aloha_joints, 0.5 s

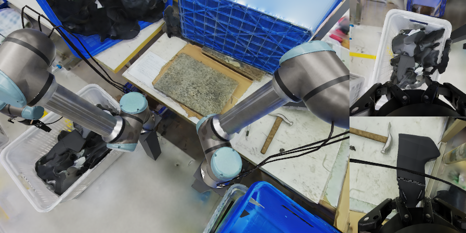R joints 50 -58 84 -115 -90 34, 600 -560 94, -1 0 -100, 96 28 -1, 55. L joints 201 -56 113 -147 -90 -74, -324 694 -72, 0 0 -100, 9 -100 0, 88. Camera -226 -145 954, 34 23 -91, 57 -82 0
[3.516, -0.982, 1.972, -2.560, -1.572, -1.285, 1.00, 0.875, -1.020, 1.467, -2.009, -1.573, 0.593, 0.63]

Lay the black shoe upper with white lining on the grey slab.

[3.516, -0.982, 1.972, -2.560, -1.572, -1.285, 1.00, 0.868, -1.257, 1.499, -1.802, -1.573, 0.608, 0.17]
